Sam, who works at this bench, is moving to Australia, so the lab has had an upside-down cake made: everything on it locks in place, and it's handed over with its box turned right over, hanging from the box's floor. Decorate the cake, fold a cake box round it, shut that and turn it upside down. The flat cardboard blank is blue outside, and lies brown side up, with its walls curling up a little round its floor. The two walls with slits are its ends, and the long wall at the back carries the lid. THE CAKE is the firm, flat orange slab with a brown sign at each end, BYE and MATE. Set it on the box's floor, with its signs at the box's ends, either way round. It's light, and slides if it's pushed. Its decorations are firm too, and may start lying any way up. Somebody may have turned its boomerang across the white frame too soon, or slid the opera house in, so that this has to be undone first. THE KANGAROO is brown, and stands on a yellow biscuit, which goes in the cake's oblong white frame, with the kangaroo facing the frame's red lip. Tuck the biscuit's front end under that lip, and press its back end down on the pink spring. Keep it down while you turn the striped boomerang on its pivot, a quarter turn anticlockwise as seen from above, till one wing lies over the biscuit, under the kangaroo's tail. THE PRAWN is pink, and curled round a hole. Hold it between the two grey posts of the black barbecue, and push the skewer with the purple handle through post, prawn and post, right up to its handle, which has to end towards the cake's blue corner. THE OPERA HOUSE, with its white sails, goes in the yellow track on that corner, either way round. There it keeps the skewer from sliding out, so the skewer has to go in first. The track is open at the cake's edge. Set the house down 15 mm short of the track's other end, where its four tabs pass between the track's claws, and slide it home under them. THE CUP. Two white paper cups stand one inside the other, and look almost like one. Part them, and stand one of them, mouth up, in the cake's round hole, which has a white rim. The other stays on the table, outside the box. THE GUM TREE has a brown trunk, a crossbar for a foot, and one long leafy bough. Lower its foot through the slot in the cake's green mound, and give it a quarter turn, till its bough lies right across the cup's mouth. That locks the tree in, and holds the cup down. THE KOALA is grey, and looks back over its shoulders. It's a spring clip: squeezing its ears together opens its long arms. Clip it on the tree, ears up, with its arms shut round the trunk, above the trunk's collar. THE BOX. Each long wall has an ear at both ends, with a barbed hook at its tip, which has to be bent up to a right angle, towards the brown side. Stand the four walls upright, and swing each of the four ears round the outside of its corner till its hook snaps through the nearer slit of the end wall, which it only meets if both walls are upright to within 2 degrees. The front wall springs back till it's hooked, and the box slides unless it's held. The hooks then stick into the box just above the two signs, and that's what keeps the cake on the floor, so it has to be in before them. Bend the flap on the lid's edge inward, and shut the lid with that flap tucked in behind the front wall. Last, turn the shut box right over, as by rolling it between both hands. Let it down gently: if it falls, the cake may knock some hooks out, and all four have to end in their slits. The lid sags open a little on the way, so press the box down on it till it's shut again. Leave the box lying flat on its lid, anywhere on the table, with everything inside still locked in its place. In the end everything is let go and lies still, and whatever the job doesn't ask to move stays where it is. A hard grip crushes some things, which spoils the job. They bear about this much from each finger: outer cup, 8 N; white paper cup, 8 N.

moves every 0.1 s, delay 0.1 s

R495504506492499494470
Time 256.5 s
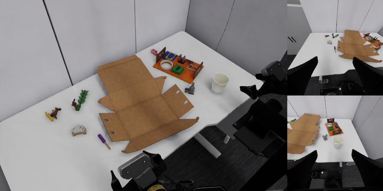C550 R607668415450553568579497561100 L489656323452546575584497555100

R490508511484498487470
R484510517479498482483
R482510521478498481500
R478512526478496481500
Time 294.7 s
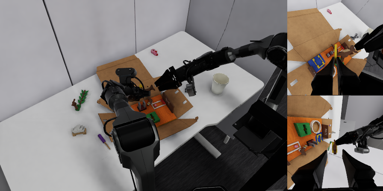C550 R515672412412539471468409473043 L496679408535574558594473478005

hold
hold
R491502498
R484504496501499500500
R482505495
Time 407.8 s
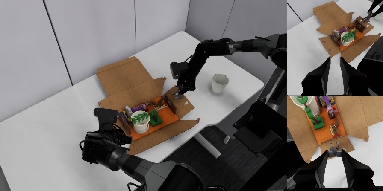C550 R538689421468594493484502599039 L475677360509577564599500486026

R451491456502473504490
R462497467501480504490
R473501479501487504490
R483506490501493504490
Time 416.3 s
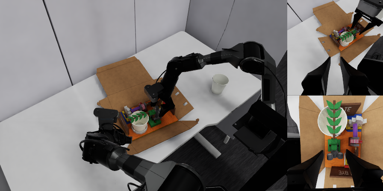C550 R514699401471593477454508589063 L475677360509577564599500486026

hold
R503492502
R505485504
R507478506
R508474508
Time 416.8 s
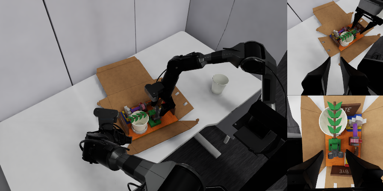C550 R515696401471593476455509589064 L475677360509577564599500486026

R509474509
R509475509
R507483507
R504490505
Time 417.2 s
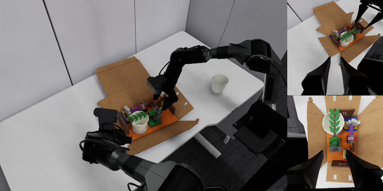C550 R517689403471593476455509589064 L475677360509577564599500486026

R503496503
R502498503
R501498503
R501498503
R501498503
R501499502
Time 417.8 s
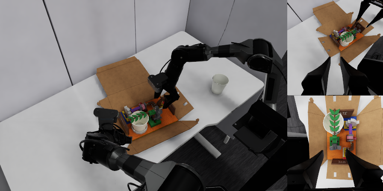C550 R518687404471593477455508589064 L475677360509577564599500486026

hold
hold
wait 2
R514504497498501500460 L500511494496501497474
R529508496497503500460 L500523488492502494474
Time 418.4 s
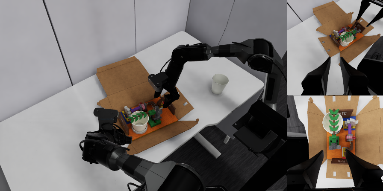C550 R519687404471593477455508589057 L475677360509577563599499487020

R534510495496504501460 L500529485490503492487
R534511494495505502470 L502533481489504491500
R534510494495506503483 L503536479488505491500
R532510494495505503500 L505535479488505491500
